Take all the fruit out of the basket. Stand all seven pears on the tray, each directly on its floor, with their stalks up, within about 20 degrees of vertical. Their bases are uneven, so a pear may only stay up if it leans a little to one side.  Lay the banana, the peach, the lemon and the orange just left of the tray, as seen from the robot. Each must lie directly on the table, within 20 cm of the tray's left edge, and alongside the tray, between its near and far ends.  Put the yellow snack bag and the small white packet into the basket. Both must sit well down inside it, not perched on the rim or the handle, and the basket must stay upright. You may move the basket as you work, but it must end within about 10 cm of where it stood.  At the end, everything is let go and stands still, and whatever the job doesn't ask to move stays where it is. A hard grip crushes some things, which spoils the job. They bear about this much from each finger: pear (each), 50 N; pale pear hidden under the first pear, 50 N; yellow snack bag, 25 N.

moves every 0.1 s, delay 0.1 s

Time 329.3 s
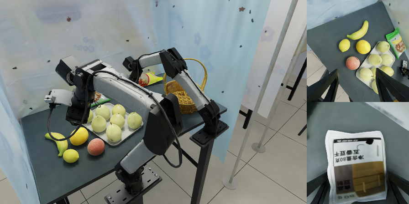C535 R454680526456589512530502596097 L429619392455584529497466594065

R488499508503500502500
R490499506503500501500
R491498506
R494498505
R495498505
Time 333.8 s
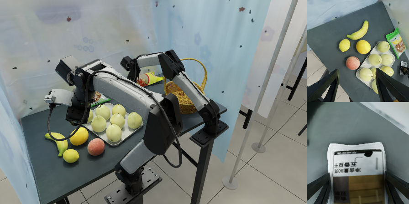C535 R453679525458590509529503596089 L429619392455584529497466594065

R548442505504482497500
R562434512506480497500
R570434514507479499500
R574443508507477497500
R576457499504475495500
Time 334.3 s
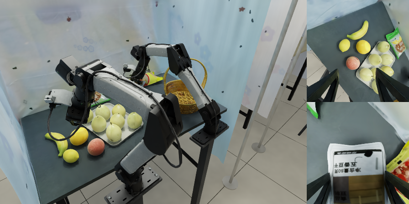C535 R472663529462592503513503599089 L429619392455584529497466594065

R576466494503474494500
R577470490502474495500
R579469488502474496500
R578467486502474497500
R577467483502474497500
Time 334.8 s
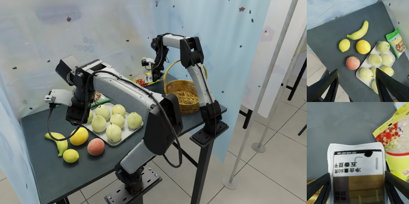C535 R501654532468595495490502599089 L429619392455584529497466594065

R576471476500474498500
R575476471497474497500
R564484465494477497500
R553492461491479497500
R537502464491484497500
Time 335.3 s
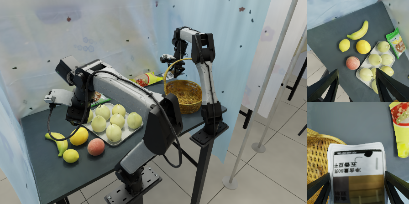C535 R529648528472595486469505595089 L429619392455584529497466594065

R526506471493488498500
R519507475495491498500
R515505477496494498500
R512499484499495498500
R509493491502496498500
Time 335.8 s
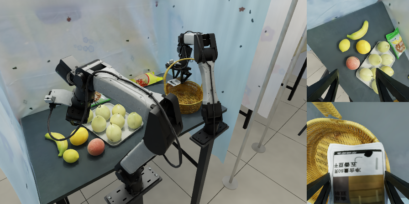C535 R535655519475592471460517590089 L429619392455584529497466594065

R508490495504497499500
R508490495504497499500
R508490496504497499500
R508490497504497499500
R507492497503498499500
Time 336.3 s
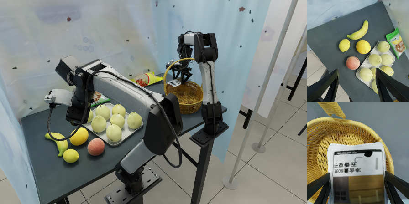C535 R536654518476593471459517589089 L429619392455584529497466594065

R505496498
R503500498
R501502499
R501502499
hold
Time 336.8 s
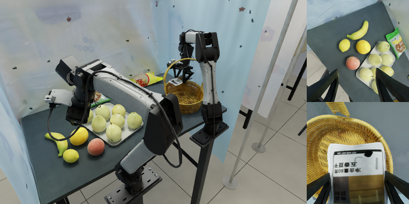C535 R538652518477594474457514589089 L429619392455584529497466594065

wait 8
R503501497498505496500
R507500495496509493500
R511500493494516489500
R514499492493521486500
R515500489492527484500
R516501487491531483500
R511501484490533485500
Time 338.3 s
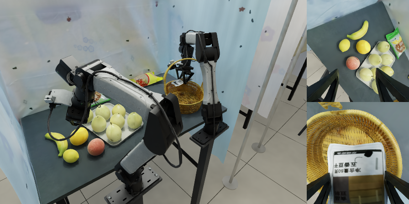C535 R541654517483595472477524594089 L429619392455584529497466594065

R507498484491535486500
R499500481490524495500
R492503479490513503500
R489512489496498510500
R488520502503487515500
